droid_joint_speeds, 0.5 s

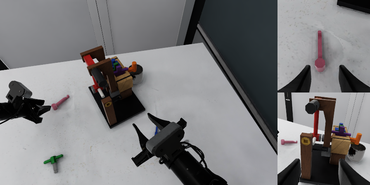R joints 46 72 -17 26 -45 -17, 278 -100 220, 88 44 -17, 46 -88 10, 44. L joints 12 121 -74 -67 42 100, 484 259 71, 50 -52 -69, -73 -69 -1, 36. Camera 81 -54 646, 57 -9 -81, -16 -99 0

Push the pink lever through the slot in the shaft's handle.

[-0.37, 0.07, 0.16, -0.56, -0.29, 0.42, 0.57, 0.00, 0.00, 0.02, -0.02, -0.02, 0.03, 0.65]
